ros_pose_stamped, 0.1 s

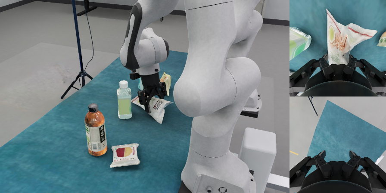R 442 -497 260, 0 0 -100, -91 -42 0, 85. L 271 -61 23, -22 13 -97, -47 -88 -1, 70. Camera -52 902 689, 31 -80 -52, -93 -36 0
right_pose: {position: {x: 0.4423, y: -0.4970, z: 0.2603}, orientation: {x: -0.843, y: 0.537, z: 0.000, w: 0.001}}
right_gripper: {position: 0.0849}
left_pose: {position: {x: 0.2711, y: -0.0607, z: 0.0229}, orientation: {x: -0.962, y: 0.237, z: 0.126, w: 0.039}}
left_gripper: {position: 0.0698}

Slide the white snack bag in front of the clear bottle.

right_pose: {position: {x: 0.4424, y: -0.4972, z: 0.2603}, orientation: {x: -0.843, y: 0.537, z: 0.000, w: 0.000}}
right_gripper: {position: 0.0850}
left_pose: {position: {x: 0.2700, y: -0.0539, z: 0.0228}, orientation: {x: -0.959, y: 0.252, z: 0.126, w: 0.041}}
left_gripper: {position: 0.0699}
